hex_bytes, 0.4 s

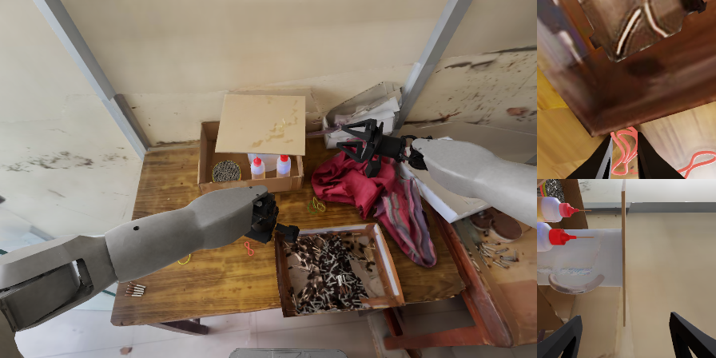R 199 552 505, -96 0 29, 0 -100 0, 69. L -28 771 309, 1 100 2, -36 2 -93, 19. Base. Head 0 57. Camera 783, -1 83 55, 100 2 0

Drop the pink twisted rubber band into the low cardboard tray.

80080080080080080038C8057F67E08067FD80DCFE800800800800800
